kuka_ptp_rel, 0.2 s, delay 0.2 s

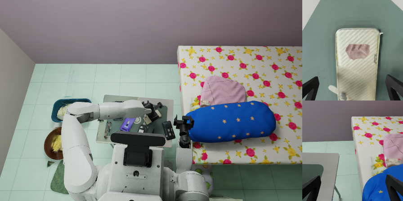R joints 30 -4 -3 126 -3 -27 0, 449 -260 165, 93 -3 -36, -1 -100 4, 90. L joints 63 30 -100 -96 94 53 -30, 489 -37 49, 12 -17 -98, -81 -59 0, 90. Camera 34 -45 1362, 40 2 -92, 7 -100 1

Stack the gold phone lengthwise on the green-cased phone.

R: GRIP(89.4)
L: PTP_REL {A1 -0.28, A2 -0.17, A3 -0.22, A4 0.12, A5 -0.21, A6 -0.34, A7 0.06}
L: GRIP(89.3)
